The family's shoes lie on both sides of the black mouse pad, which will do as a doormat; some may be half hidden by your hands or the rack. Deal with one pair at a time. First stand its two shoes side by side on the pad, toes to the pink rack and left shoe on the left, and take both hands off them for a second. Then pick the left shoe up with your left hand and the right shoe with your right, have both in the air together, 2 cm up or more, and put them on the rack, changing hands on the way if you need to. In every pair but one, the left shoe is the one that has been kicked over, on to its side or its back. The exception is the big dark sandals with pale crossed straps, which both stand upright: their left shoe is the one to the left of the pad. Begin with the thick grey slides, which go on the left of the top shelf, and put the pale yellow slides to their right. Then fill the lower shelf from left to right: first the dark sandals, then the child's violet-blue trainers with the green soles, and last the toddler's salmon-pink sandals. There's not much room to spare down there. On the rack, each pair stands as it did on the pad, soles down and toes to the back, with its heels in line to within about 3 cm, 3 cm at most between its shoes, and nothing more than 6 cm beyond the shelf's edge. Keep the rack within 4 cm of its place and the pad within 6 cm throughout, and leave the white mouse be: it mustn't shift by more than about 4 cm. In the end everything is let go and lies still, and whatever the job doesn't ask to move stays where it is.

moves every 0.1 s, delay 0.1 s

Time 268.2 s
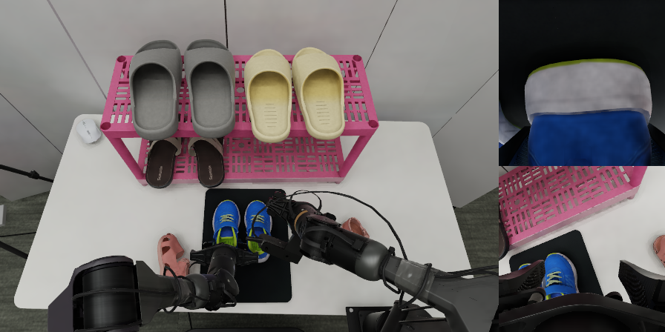C563 R528682315498585552593521468096 L485713302502580560400500503058

L499454510502500499490
L501454514503500498490
L503460525504501497490
L503465534504502495490
L503468540505502494490
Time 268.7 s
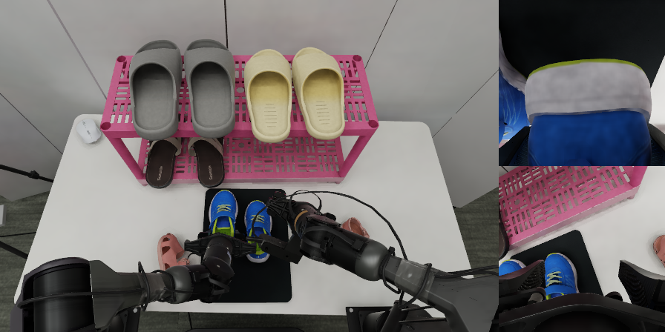C563 R528682315498585552593521468096 L483700306502580560400500503058

L506474531504503495490
L511477533504504494490
L514479538504504494490
L514481535504504494490
R495502494500498499500 L516481537504503495490
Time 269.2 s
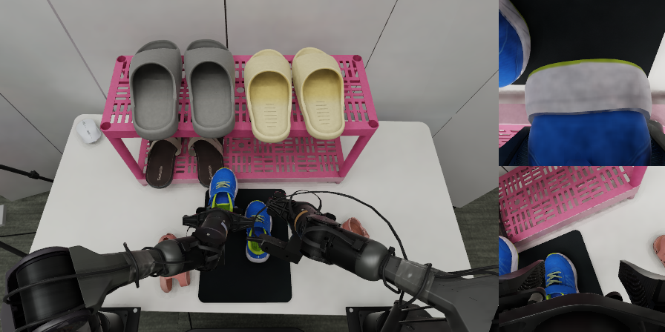C563 R528682315498585552593521468096 L484694321508578562400507505058

R491505487500496497500 L518482539504503496490
R491506486500496497500 L517483535503502496490
R489509481501494495500 L517483535502501496490
R486512476501493493500 L518483538502500496490
R487512478501493492500 L517484534502500496490
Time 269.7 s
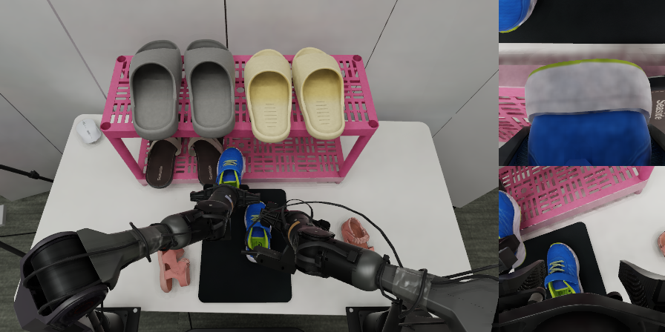C563 R523683308496584554596519477096 L489691335511577563401509506058

R487515476502493492500 L516486534501499496490
R485517472502492491500 L515488536500498497490
R484517471503492491500 L514488536500498497490
R484520472503492491500 L508490531500498498490
R486520475503492491500 L504492525
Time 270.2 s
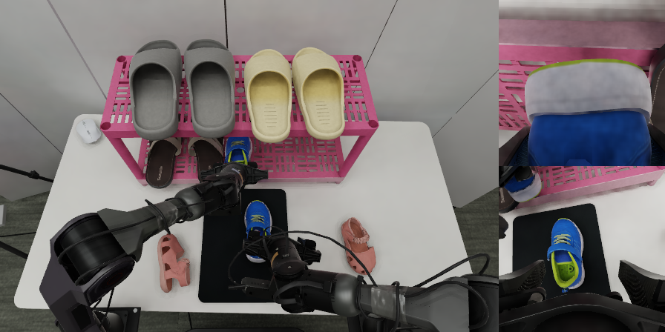C563 R516688298498583556599510489096 L493690348511578562401512504058

R487519478503493492500 L501492520500498499490
R491516484503495494500 L501492516
R493516493503497496500 L502491515500498499490
R495516499502498497500 L502491514
R496516502501499497500 L502490513501498498490
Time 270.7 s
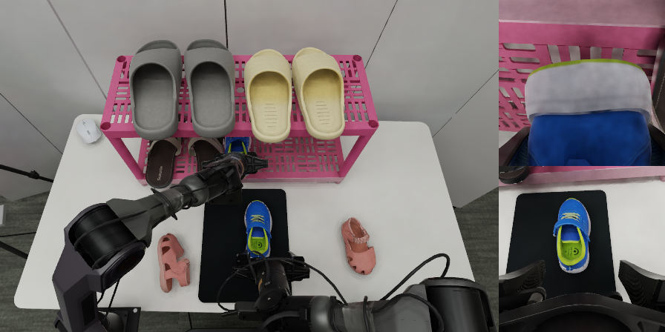C563 R511694291499581559600503498096 L492691354509579560401511501058

R496515501500498497500 L502490511
R497514500 L503490510
R496514500 L503489510501499499490
R497514501500499499500 L503489510
R497514501 L503489510
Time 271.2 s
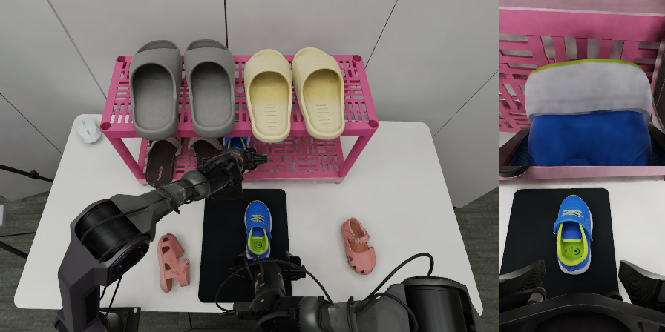C563 R510698291500580560600501499096 L492692357508580560401511499058

R498512500500499498500 L503489508
R499509500 L504489506
R500507500 L504488505
R499505499 L504488505
R499505499 L504488505
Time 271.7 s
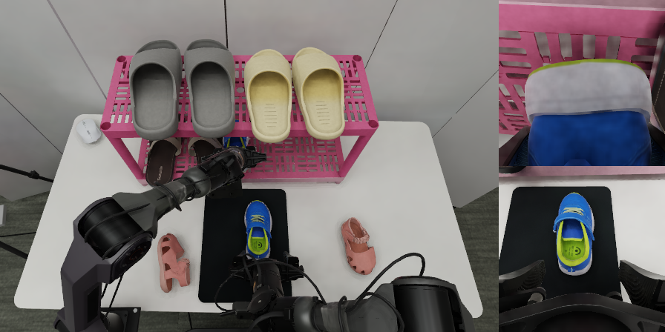C563 R510700292500580560600500500096 L491693358507580559401510498058

R500505499 L504488505
R499504499 L503490503
R499502500 L502493502
L501495501
L501496500
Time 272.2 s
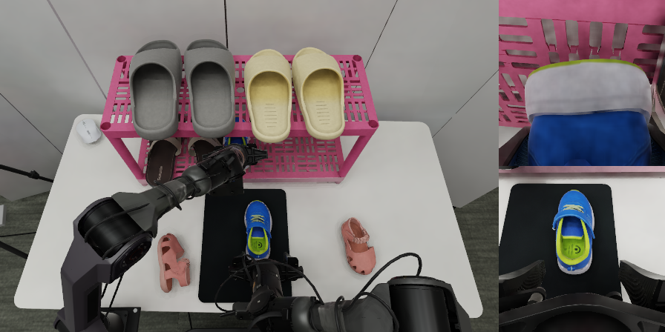C563 R510701291501580560600499500096 L492691359508580560401511498058

L501497500
L500497500
L501497500
L500498500
hold
hold
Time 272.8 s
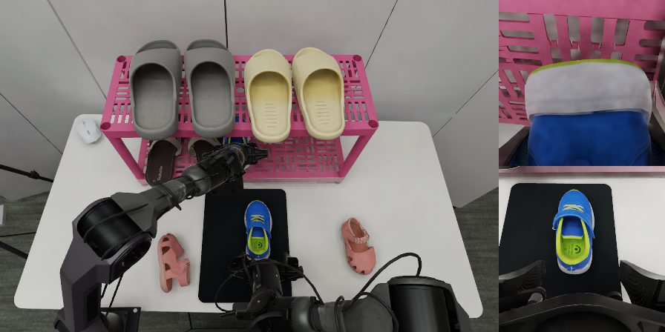C563 R510701291501580560600499500096 L492690359508579560401512498058

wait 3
R496508508501497501500
R493517516501495501500
R494523520500496500500
R498526521
R502523518
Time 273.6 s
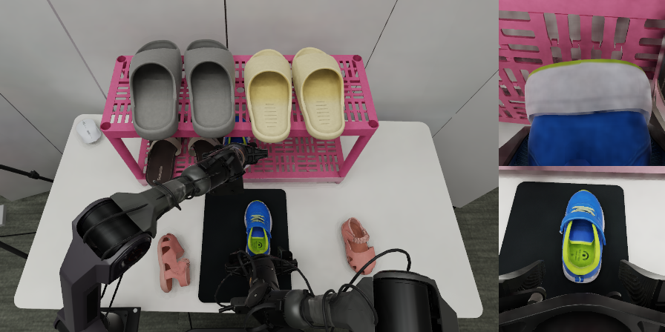C563 R507706296497580560600499506096 L492690359508579561401512498058

R502519515
R502515512
R502513510
R502508507
R502504504
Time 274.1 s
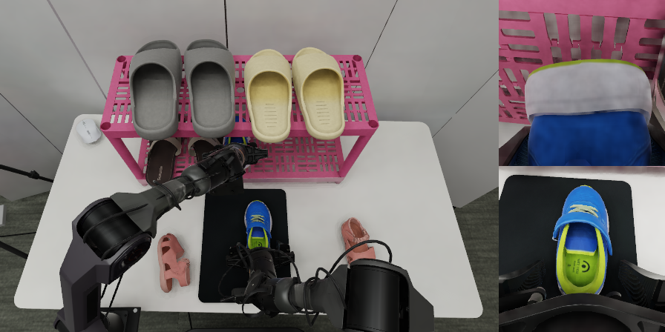C563 R507714301497580560600499507096 L492690359508579561401512498058

R502501502
R502500501
R502500501500501501460
R502500501500501501460
R502501501500501500460
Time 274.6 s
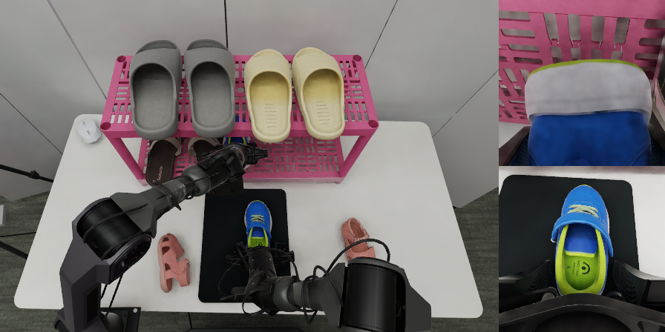C563 R506714302497580560600500506061 L492690359508579561401512498058

R503501500500500499460
R503488500500500499460
R503475501501500499460
R505458504501501500460
R507445509
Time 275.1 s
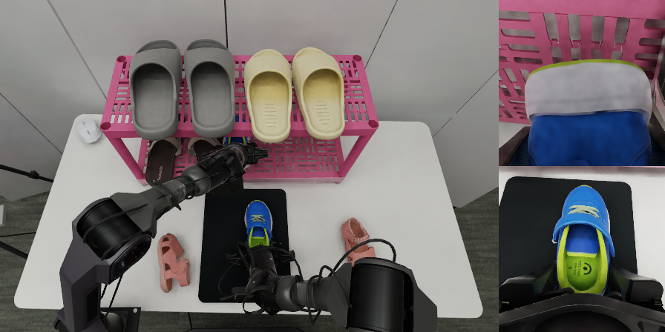C563 R507711301497581559600500507057 L492690359508579561401512498058

R516443523502504502490
R525446535502505503490
R530458539503506503490
R528467536503505503490
R526474533503505504490
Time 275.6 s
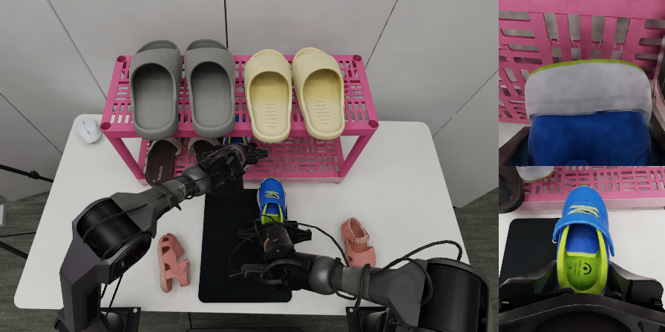C563 R515693312498580560600503500057 L492690359508579561401512498058

R517482521502503503490
R516483521502502504490
R518482523502502505490
R520481526502503505490
R516484521502502504490
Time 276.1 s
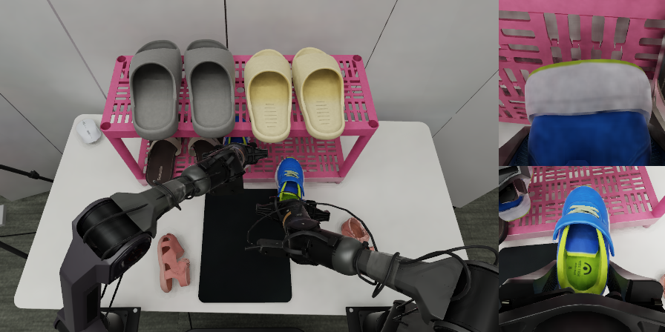C563 R526686324500578562599507492057 L492690359508579561401512498058

R512485517502501504490
R508485516502500504490
R506485514503500504490
R504485513503500504490
R501485512503500504490
